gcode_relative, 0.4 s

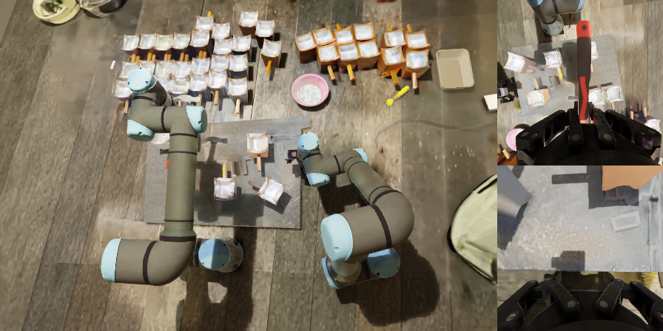R 407 -37 18, 0 5 -100, 100 -2 0, 88. L 461 424 392, 0 0 -100, 16 99 0, 25. Camera 1 -2 1441, 27 15 -95, 4 -99 -14

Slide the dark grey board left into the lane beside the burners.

T1 G91 G1 X-0.4 Y-2.7 Z17.9
T2 G91 G1 X3.1 Y-4.5 Z11.3 A-0.1 B0.0 C-2.8 S0.4
